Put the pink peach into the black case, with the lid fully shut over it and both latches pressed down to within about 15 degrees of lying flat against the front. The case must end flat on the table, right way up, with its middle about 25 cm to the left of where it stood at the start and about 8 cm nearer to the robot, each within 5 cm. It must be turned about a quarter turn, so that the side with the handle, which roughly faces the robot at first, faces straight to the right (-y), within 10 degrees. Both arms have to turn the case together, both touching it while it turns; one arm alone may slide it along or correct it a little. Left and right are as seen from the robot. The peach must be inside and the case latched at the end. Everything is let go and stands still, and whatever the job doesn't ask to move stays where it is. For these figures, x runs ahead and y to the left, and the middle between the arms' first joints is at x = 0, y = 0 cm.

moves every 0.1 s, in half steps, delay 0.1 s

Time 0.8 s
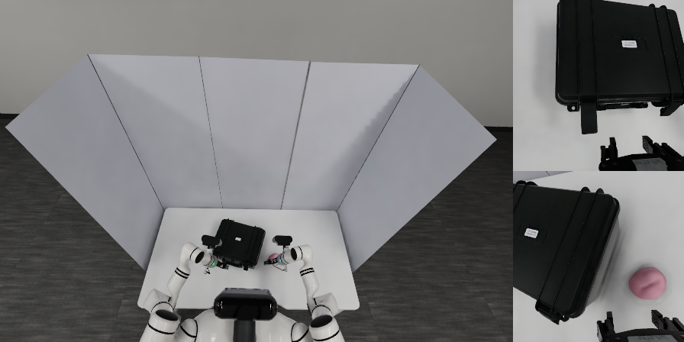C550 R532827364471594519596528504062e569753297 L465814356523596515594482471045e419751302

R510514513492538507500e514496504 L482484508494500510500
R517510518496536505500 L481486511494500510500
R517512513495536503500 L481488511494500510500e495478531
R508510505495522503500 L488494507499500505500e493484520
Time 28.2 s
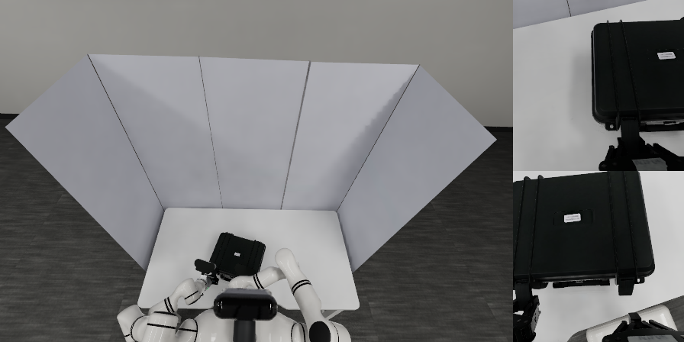C550 R494819326501597524596506471000e538719326 L454824346512589543596501472022e399747282

R500502496 L505504497
L505502497
L504502495
L504502495
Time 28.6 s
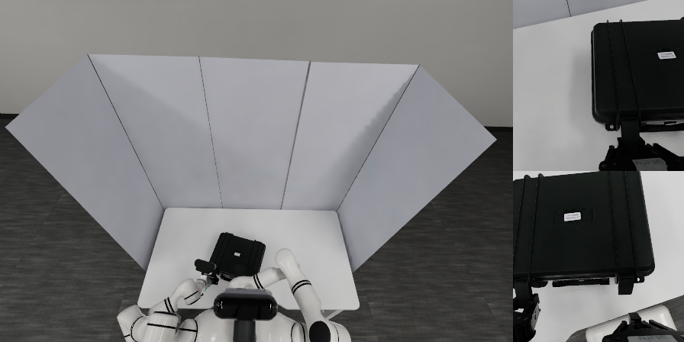C550 R494819326501597523596505472000e538719326 L454824346512589543596501472022e399748282

L504502495
L504502495
L504502495
L504502495
L504502495
L504502495
L504502495
L504502495
L504502495
R500502504 L504502495499500498514
R500504507 L504502495499500498514
R502506511502500499500 L502490492500500500513
R504506511 L496476493
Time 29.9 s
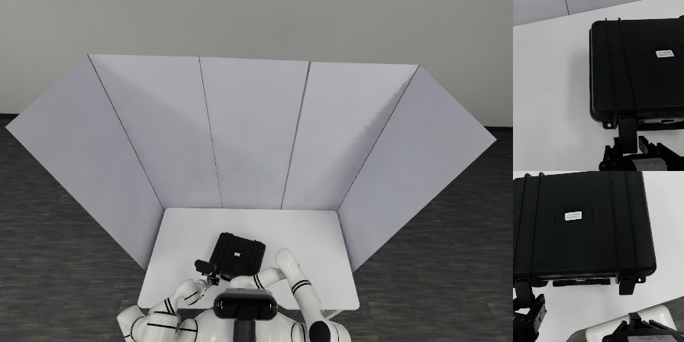C550 R493820326501597523596505472000e538720325 L455824345512589543596500472035e399748281

R502506508 L496482493
R502506508503502501500 L493482492
R503506510 L492476491
R503504505 L491480493
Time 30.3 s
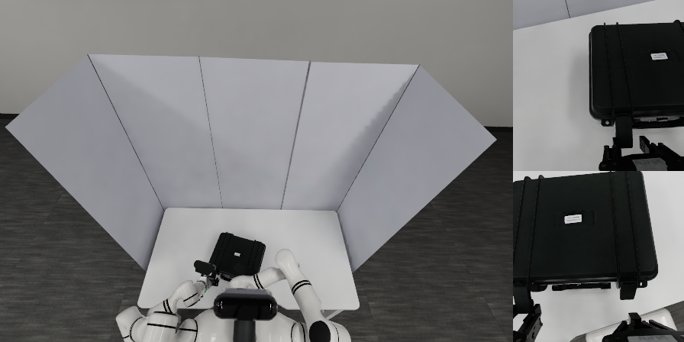C550 R494821328501597525596506472000e538720325 L455820343512589543596500472036e399747281

R502504508503500498500 L492492498500500500464
R504506511 L494498501500500500464
R503506512 L498498504502500499476
R503506512503500501500e507514496 L498498504501500502495
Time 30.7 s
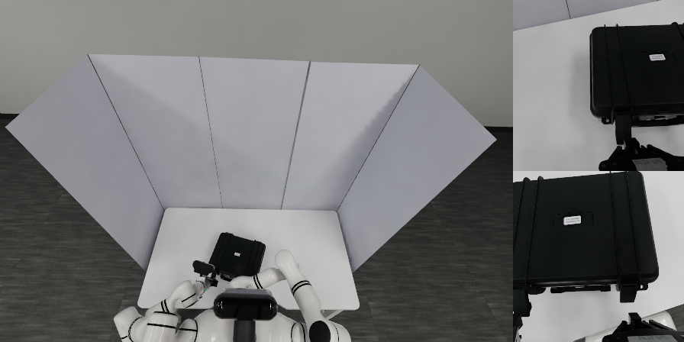C550 R494822329502597526596506472000e538721325 L455819342513589543596500472000e398746281

R504506511e507516496 L496506509
R505508509502502499500 L500512516
R502506511 L500518516
R502508511504502500500 L503520512
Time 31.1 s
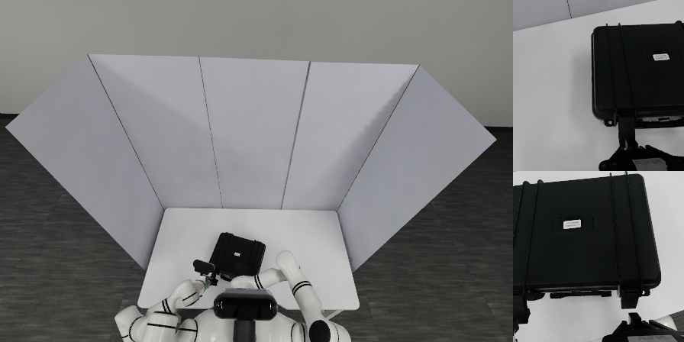C550 R495823331502596527596506472000e539723325 L454821344512589543596501472000e398747281

R504510511 L503522510
R504512511 L503522510
R505514516 L505518513
R506518518e510520494 L506516518
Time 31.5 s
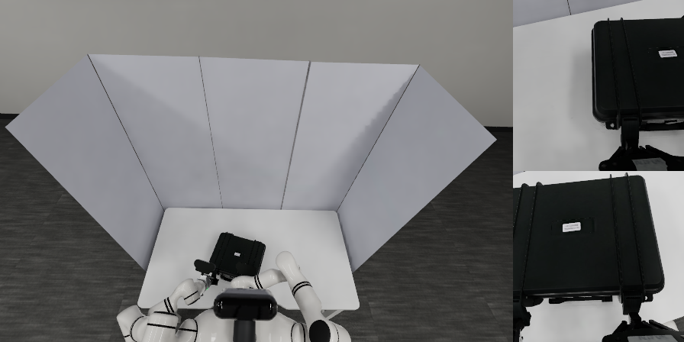C550 R495825334502596529596507472000e539724324 L454826346512590543596501472000e400748282

R507514519e513520495 L508510521
R508512521 L510506524
R508508525 L510502529
R510506529 L510502529
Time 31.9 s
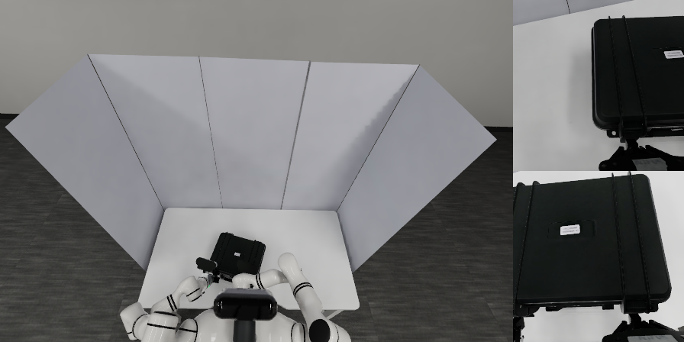C550 R496828337502596528596506472000e541726323 L455828350512590543596501472000e401748285

R509502520 L507500519
R508500514 L505498509
R504494502 L501488495
R501490495 L499482487
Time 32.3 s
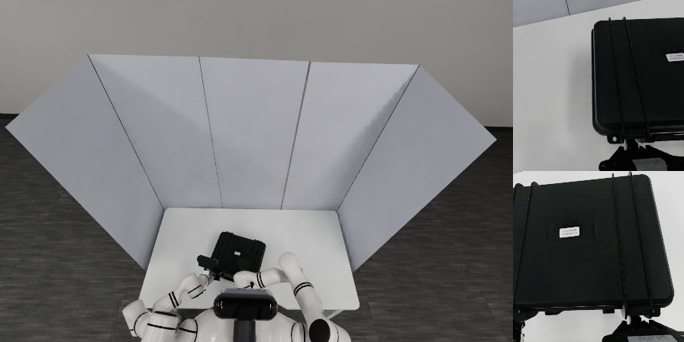C550 R496828338502596528596506472000e542726324 L456828351512589543596501472000e402748286

R497486490e501506497 L493480481
R496486489e500506496 L492478486496500498500
R497488483 L496474493492502498500
R495488484 L496470500493502500500
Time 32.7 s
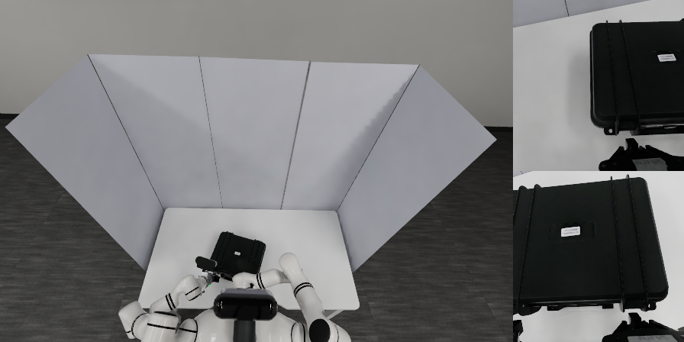C550 R496826336502596529596506471000e542727323 L455823348513590540596499471000e400746286

R496488489 L499470503493502500500
R498490492 L499474503493502500500
R499492494 L500476504495502499500
R498494497 L500480504495502499500
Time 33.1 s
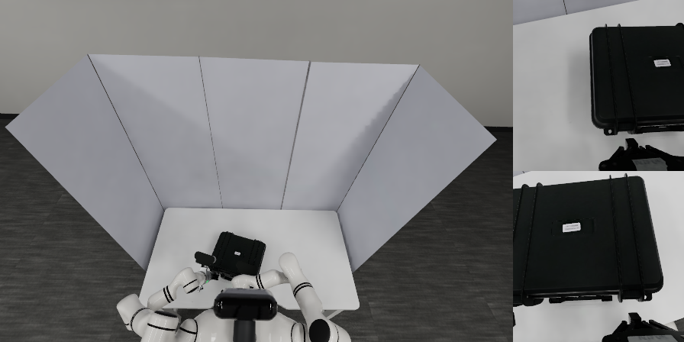C550 R495824333502596529596506471000e541726323 L456818348515592536595496470000e398744291

R499496498 L500480504496500500500
L500482504496500500500e504496514
L499484503
L499486503497500499500
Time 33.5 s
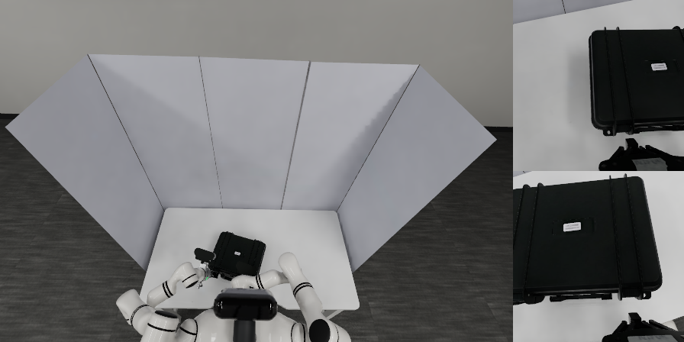C550 R495823333502596529596506472000e541726323 L455815349515593533595495470000e398742295

L501486502496502500500
L499486503
L499490503497500499500
L498492501
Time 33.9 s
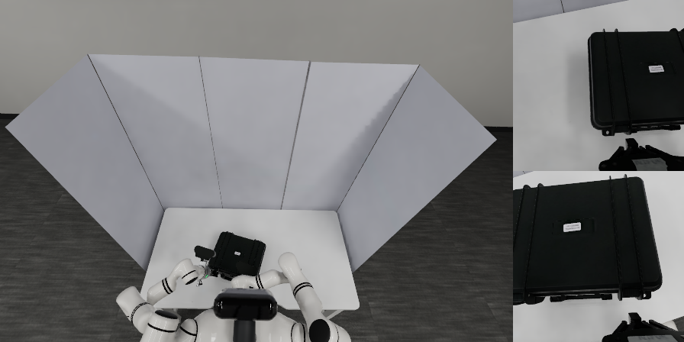C550 R495823333502596529596506471000e541726323 L456812349516594530595494470000e398741297

L498492504497500499500
L499492503
L499492503
L498492501498502501500
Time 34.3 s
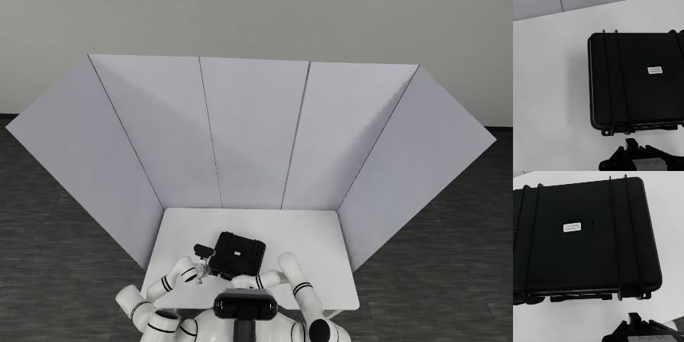C550 R495823333502596529596506471000e541726323 L456811349516594529595493470000e398740298

L498492501
L498494504
L498494501497500499500
L499492503
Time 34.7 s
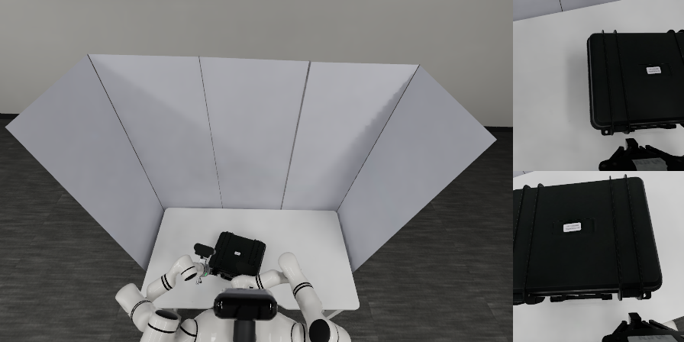C550 R495823333502596529596506471000e541726323 L456810349516595527595492469000e397739299

L498494504
L498494501
L498494501
L499492503498500501500
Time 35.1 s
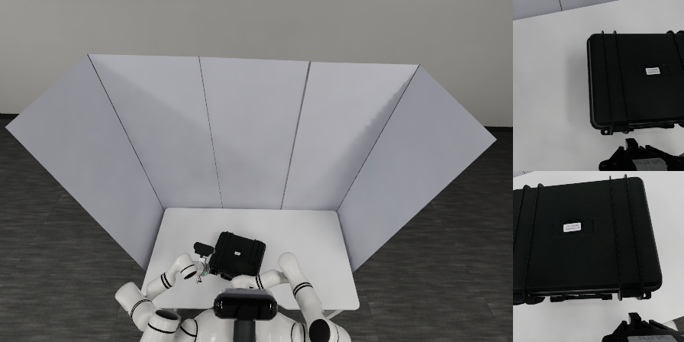C550 R495823333502596529596506471000e541726323 L456809349516595527595492469000e397738300

L499492503
L499496503
hold
hold
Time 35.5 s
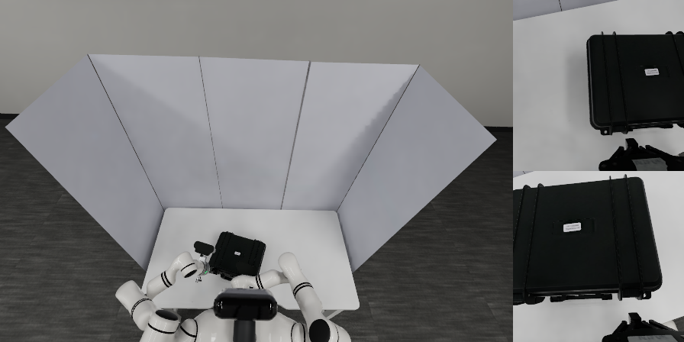C550 R495823333502596529596506471000e541726323 L456808350516595526595492469000e398738302

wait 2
L500500507e499498503
L504500523502500499500e505498509
L510500545505498497500e512500516
L516502567507496496500e521500525
L520502586510498497500e529500534
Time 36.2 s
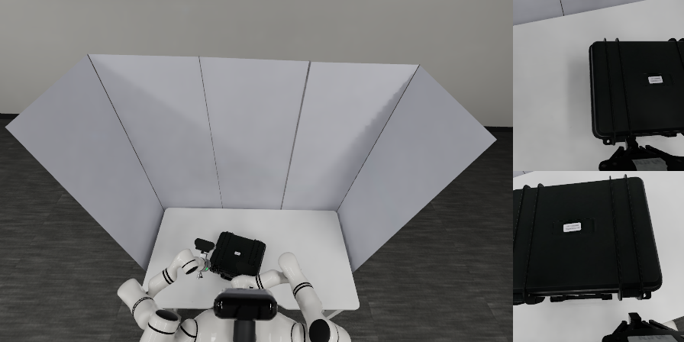C550 R495823333502596529596506471000e541726323 L457809357517595528595492470000e400738305

L523500598511498498500e535498540
L525498606512496497500e542498543
L527496612512496497500e547496544
L525496613513496499500e550492545
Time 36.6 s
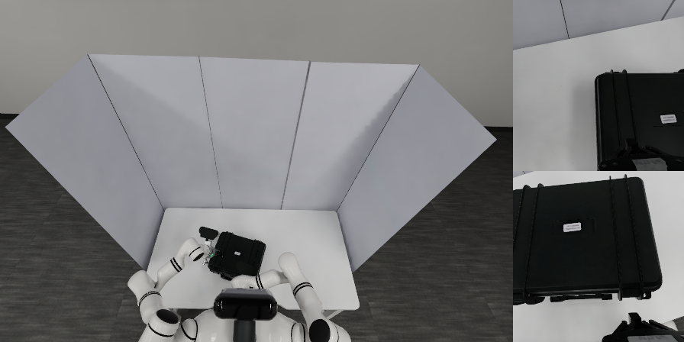C550 R495823333502596529596506471000e541726323 L461809378517592536596493472000e408737313

L525496609513496499500e553490543
L525496601512498500500e556488539
L523496593513498502500e556486536
L521496583511500503500e554486533
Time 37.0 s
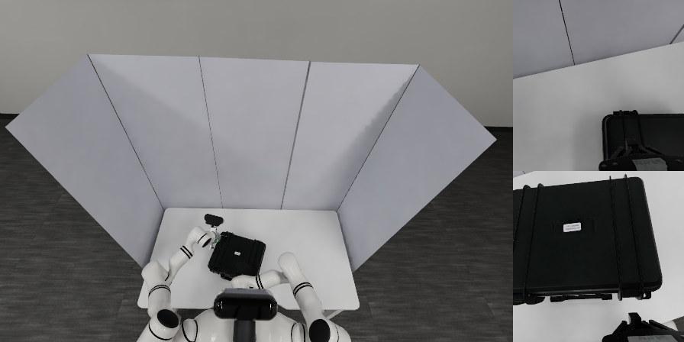C550 R495823333502596529596506471000e541726323 L465808399515588544596497474000e419735321

L517500569509500504500e554486529
L516500558508500505500e549486524
L514500547506500503500e543486519
L511498538506500503500e536488514
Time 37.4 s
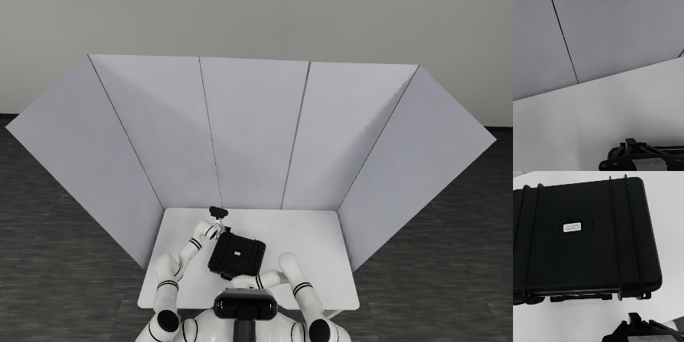C550 R495823333502596529596506471000e541726323 L468809411512586549596501474000e428732326

L508500525e527492510
L506500515e517496506
L504500507e508498502
hold
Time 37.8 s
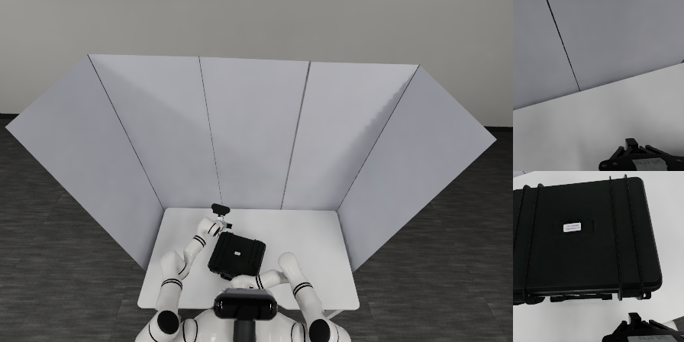C550 R495823333502596529596506471000e541726323 L468809414511586550596503474000e432731327

hold
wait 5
R489502504504500500500 L500508500
R478504510507500500500 L499518498
R471506510507498500500 L499524498
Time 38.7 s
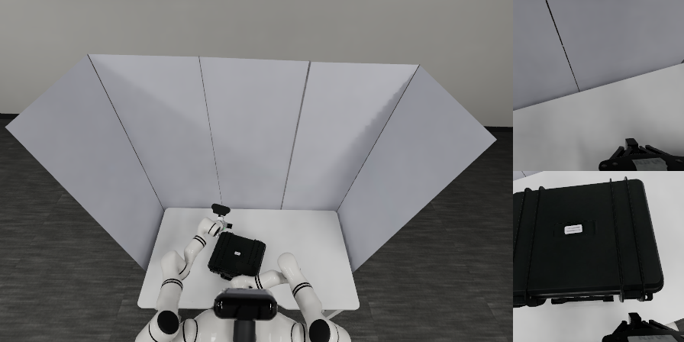C550 R493824335502595531595507471000e539726323 L469810415512586550596502473000e433731327

R471508510507500500500 L496526498
R470506508507500500500 L496524498
R469506507506500499500 L499522498
R471506510506500499500 L499524498
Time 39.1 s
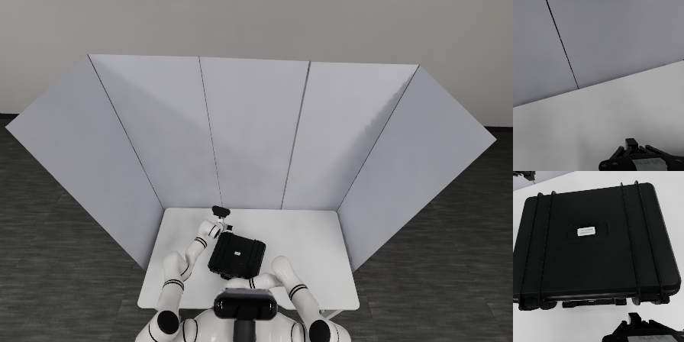C550 R488825337503593536595508471000e533726320 L468815414512586550596503473000e435732326

R471506510507498500500 L502524499
R472506512507498500500 L502522499
R477500520 L499520494
R482494529 L497518490
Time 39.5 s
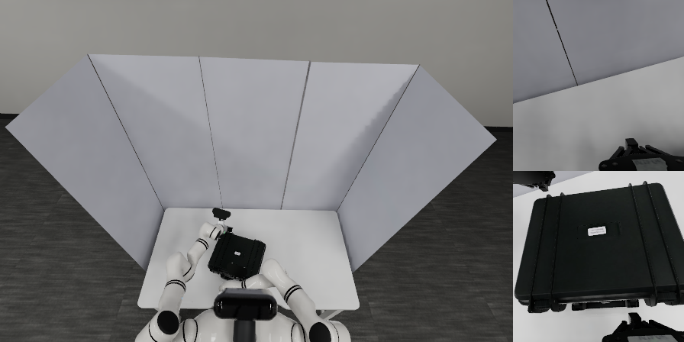C550 R484826340503592540596509472000e526723318 L469819414512586550596503473000e436734326

R491498528 L493520488
R494500517 L496512493
R498500508 L498504497
R501500506 L497500495
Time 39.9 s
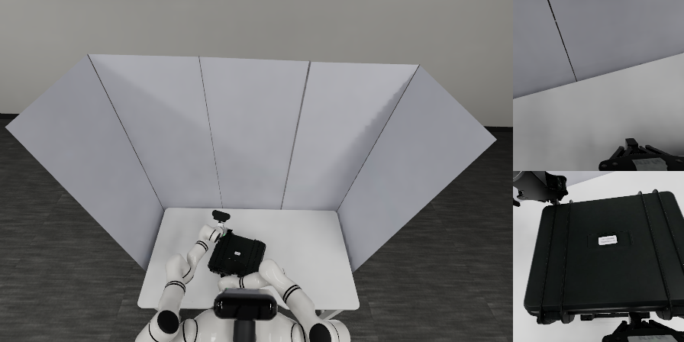C550 R483825344503591540596509472000e524721319 L468822412512586550596502473000e435735324

R503500512 L494502490
R510502508502492499500 L482502485500492500500
R517502502502484496500 L474502483498486497500
R521502499502480496500 L464506479496484498500
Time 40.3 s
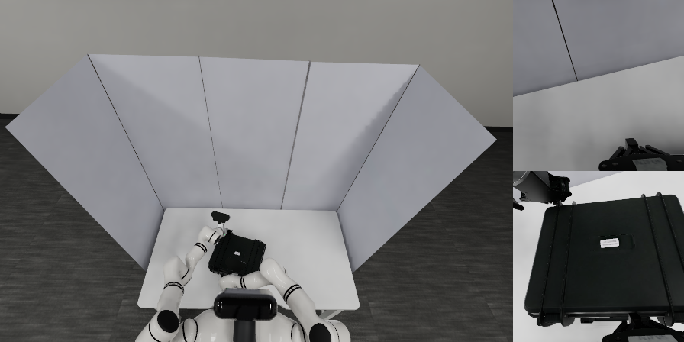C550 R484825345502591541597508478000e527721320 L467821411512585552597500477000e432737323

R520500502502482496500e538514513 L461510477494482497500
R522500506502482496500e539520512 L463510473494482497500
R526500508502484496500 L462512471494482497500
R525500511503482494500 L463514469494482497500
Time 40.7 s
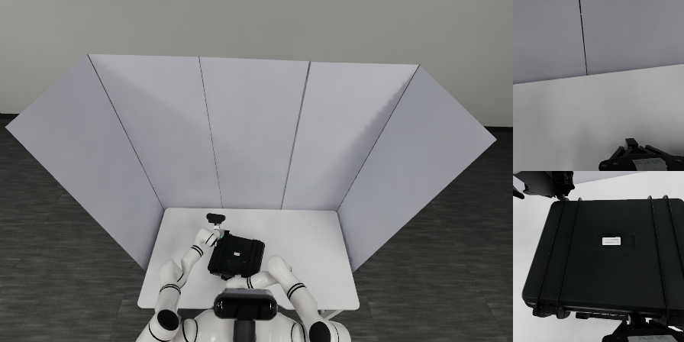C550 R487826344497591542599507492000e532723322 L463820408510585552599496488000e428739320

R524498514504482495500 L462514467494482497500
R522498513504482495500e541518506 L464514463494482497500
R523498515504482495500e547524505 L466514462492482495500
R523500515505484497500 L468516461492482495500e473510481
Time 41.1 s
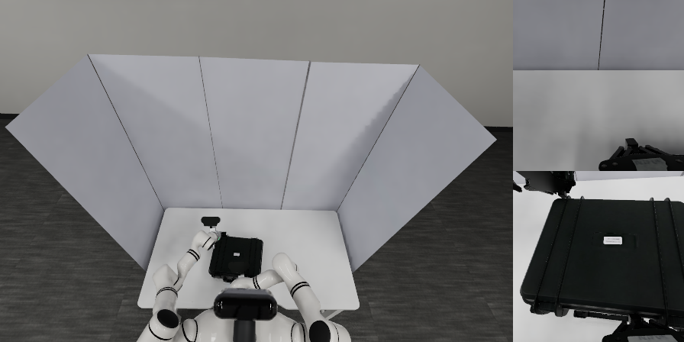C550 R490826344494591542600503507000e538723324 L458819405508585552600491500000e424742316

R524498516504484495500 L468518461492482495500
R522498517504482495500 L468518458494484497500
R520496518504482495500e547518500 L472516456492482495500
R520496518504480495500e554526496 L473518453492482495500
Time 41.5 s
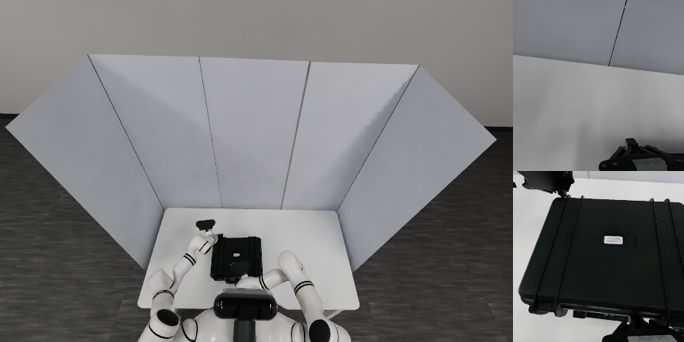C550 R494826345491590542598500521000e544724325 L454819400506585553598486511000e420744312

R522498517503484498500 L475518454492482495500
R520498518505484497500 L477518453491480496500
R517498518505482497500 L480518454490480499500
R516496519505482497500e544518492 L483518455490480499500
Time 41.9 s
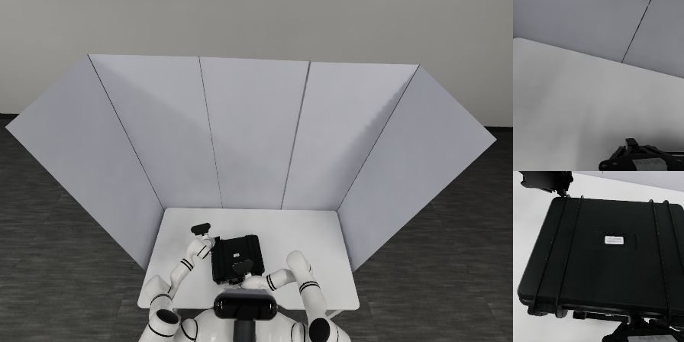C550 R497826346488590542594497534000e552726325 L450819395501585552596484524000e418747308

R516496519505482497500e550526487 L485516455492480498500
R517498518503484498500 L488516452490478499500
R516498519502482496500 L489516451490478499500
R514496520505482497500e537510492 L490516452491478501500
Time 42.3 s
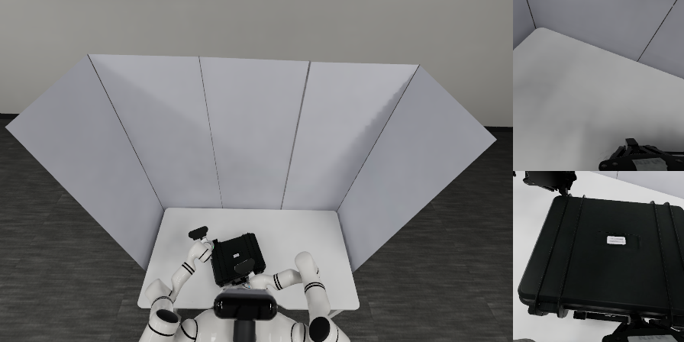C550 R500826348484590541588494547000e559728324 L447820390494586550591484538000e420749306

R511496519505482497500e540520486 L491516454491480501500
R510498517504484500500 L496516454490482499500
R510498517503482498500 L498516453489480497500
R509496520505480497500 L497516451489478497500e504502500
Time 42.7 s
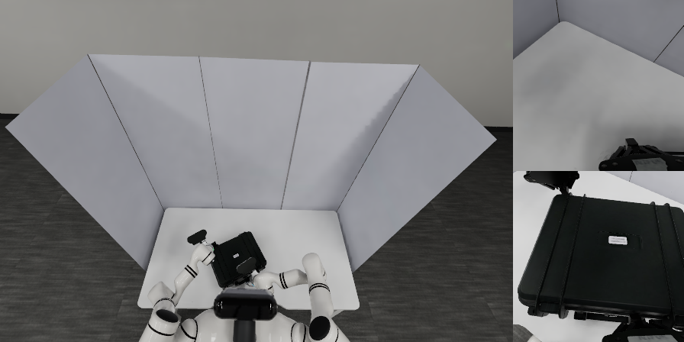C550 R503826350481590540581491558000e566729323 L444820384487587547585485551000e422751304

R507496519506482499500e532514483 L500512456492482498500e499498503
R503494521506482499500e536522479 L501510458492482498500
R502496520504482500500 L503510459492478498500
R502498520504480500500 L504510456492478498500
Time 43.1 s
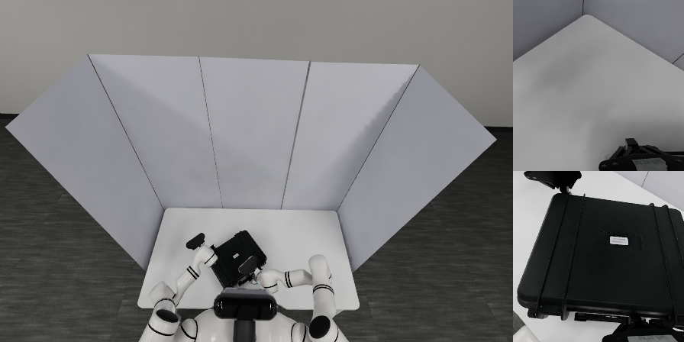C550 R505826353478589540572487569000e571730321 L443820378481589542575486564000e423751304

R501496518504484500500e523504491 L506510464492484498500
R501494521506482499500e521508488 L505512462491482496500e502494511
R498496520507480500500 L506510459491478496500e501492513
R497498523507478500500 L506510455489480497500
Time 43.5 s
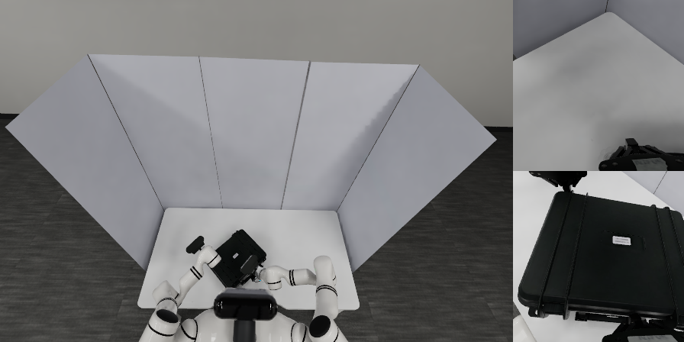C550 R506826356474588540561483577000e574730320 L441821373475590536565488575000e425751305

R496496516504484500500 L507510465492486495500
R492494518504484500500e512504493 L510508466492484495500
R490494522507476500500e514508489 L507508461492478495500
R488496523506478503500 L508508458491476496500e507494512
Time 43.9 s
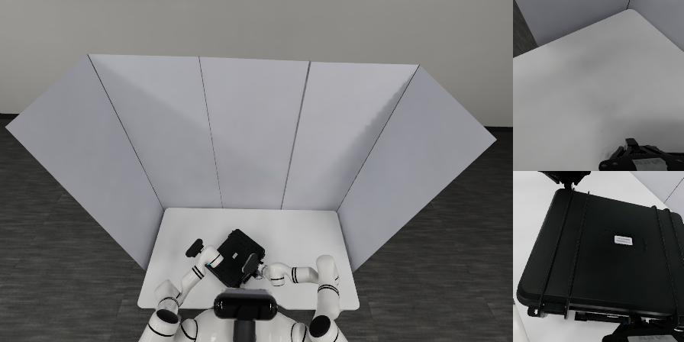C550 R507826359471587539549479585000e576728321 L441821367472591530554490584000e427751306

R489496513504486502500 L512508472494486497500e497490515
R484494516505484501500 L509506472492486495500
R479494519508476502500e503502498 L506506466491478493500
R477492523509474504500e505504497 L505506462491476493500
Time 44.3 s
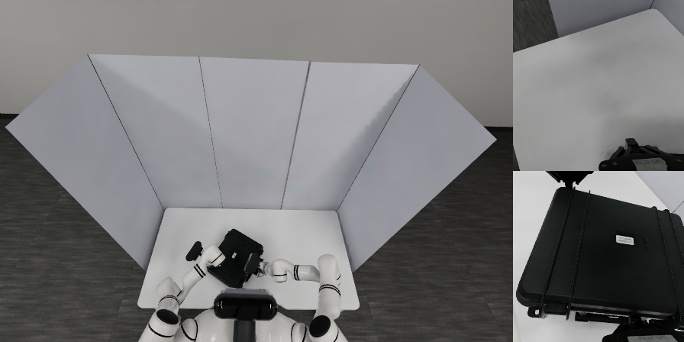C550 R506826363467586538536474590000e577727321 L440821363469592522541492591000e428750308

R472494519508476505500 L506506464492476495500
R467496519509474504500 L502506464491476493500e496492509
R462492522511474503500 L500506465491476493500e488490512
R468490512508484505500e495508499 L503504477495486496500
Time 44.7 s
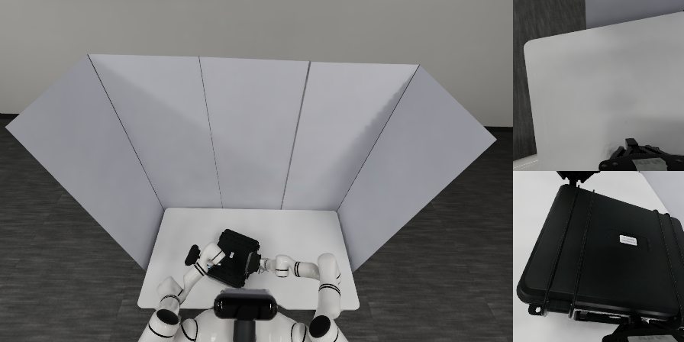C550 R504827368461584537521469593000e577726321 L438822356469594513523494597000e428750308

R464492505506486506500e494516494 L499502482495490496500
R459496501503486505500 L493502481495488496500
R453496502506482506500 L490502478495484496500
R447492505506480506500e480508502 L487502478495482496500e480494502
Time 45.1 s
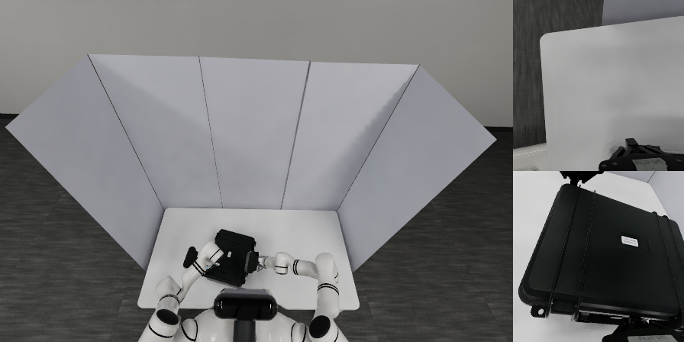C550 R500827370458583537513465593000e575727322 L437822353469595508515497599000e426749309

R448494503506484506500e482514497 L484502481497486495500e474492504
R448494498503492510500 L481502488498492497500
R450496497504488507500 L480502489498490497500
R450494497504486507500 L480502489498490497500
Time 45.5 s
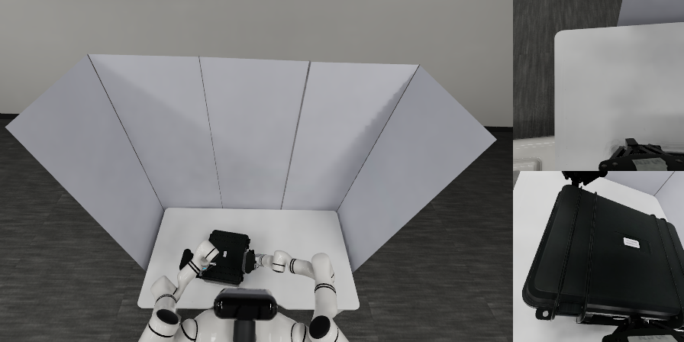C550 R494827372454581537505461592000e571728322 L433822350471596504506498600000e423748308

R448492498504490507500e479516496 L477500488499492498500
R449492495503492505500e482524490 L475500489497492499500
R451496492501494506500 L475500489497494499500
R455500491503494505500 L476502491499494498500
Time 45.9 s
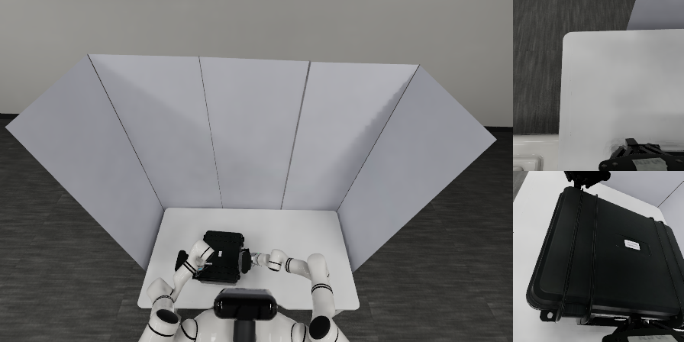C550 R488826373451579536501459591000e567730322 L428822349472596501501499600000e419748307

R454496492503494505500 L474502492
R453494491503494505500 L471500494
R452494493503494505500 L471500494500496500500
R452496493501494506500 L471500494
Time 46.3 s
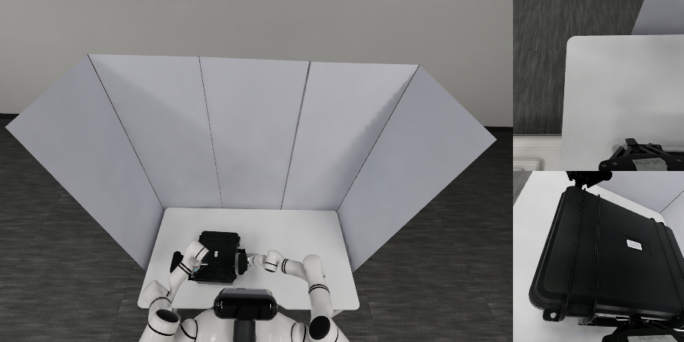C550 R482826373449578537499456590000e563732322 L423822347472596500499499600000e416748305

R454496492503494505500e476516491 L471500494e475492494
R453494491503494505500e478522487 L471500494499498498500e474490495
R455498487500496504500 L471500494
R458500488 L472500496
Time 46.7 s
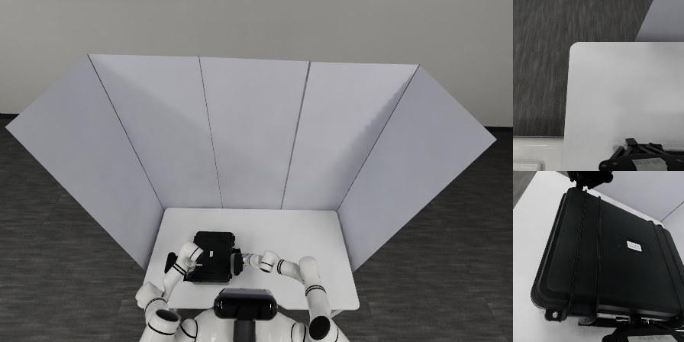C550 R476826373447576537497455589000e559734321 L417822346473596499498500600000e411747303

R456496489500498504500 L469500495
R453494488503496505500 L469500495500498500500
R454496490503496505500 L469500495
R454496490500496504500 L470500497
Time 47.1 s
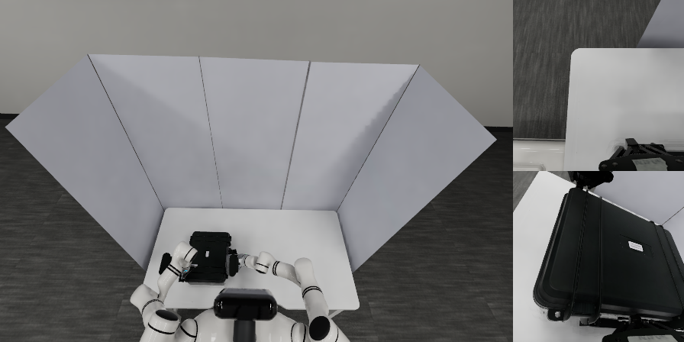C550 R470827373446575538497453588000e554735320 L412822346473596499497500600000e408746301

R453494488500496504500 L469500495
R455494487503496505500 L469500495
R456494489503498505500 L470500497
R461496488 L475500496
